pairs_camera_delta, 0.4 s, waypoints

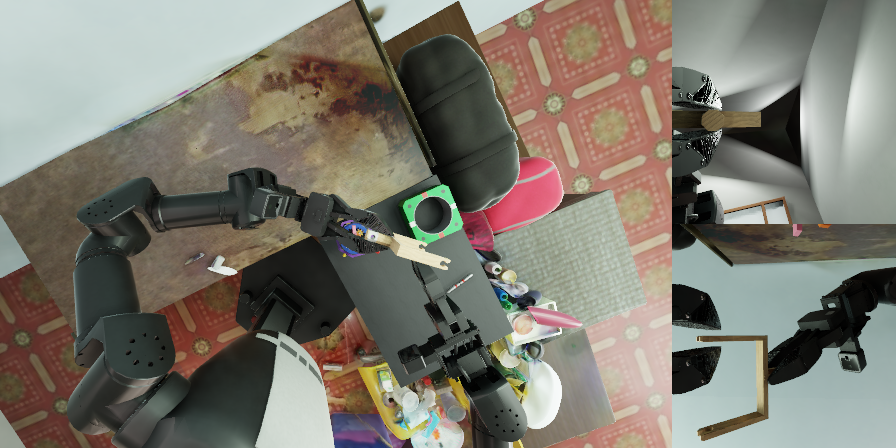R 163 70 555, -46 -87 -17, 3 17 -98, 16. L 87 29 490, 84 34 -43, -30 94 16, 18. Camera 819, 0 11 -99

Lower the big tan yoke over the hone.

R: position x=+3 y=+5 z=+0 grip=+1 | L: position x=+0 y=+0 z=+0 grip=-18
